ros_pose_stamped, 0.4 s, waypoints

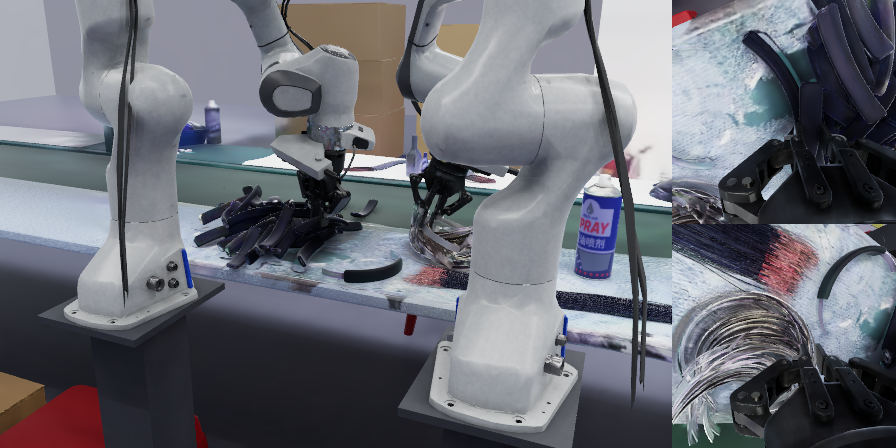R 365 -82 75, -16 29 -94, -34 88 33, 13. L 315 130 73, 15 19 -97, 35 91 23, 24. Camera -784 -407 449, 87 39 -30, 41 -91 0
right_pose: {position: {x: 0.3645, y: -0.0816, z: 0.0749}, orientation: {x: 0.186, y: -0.968, z: -0.161, w: 0.052}}
right_gripper: {position: 0.0134}
left_pose: {position: {x: 0.3146, y: 0.1304, z: 0.0728}, orientation: {x: 0.185, y: 0.975, z: 0.109, w: 0.057}}
left_gripper: {position: 0.0243}

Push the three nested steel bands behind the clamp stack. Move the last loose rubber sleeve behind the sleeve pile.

right_pose: {position: {x: 0.3629, y: -0.0840, z: 0.1698}, orientation: {x: 0.182, y: -0.969, z: -0.161, w: 0.054}}
right_gripper: {position: 0.0001}
left_pose: {position: {x: 0.3110, y: 0.1328, z: 0.1472}, orientation: {x: 0.190, y: 0.973, z: 0.116, w: 0.058}}
left_gripper: {position: 0.0005}
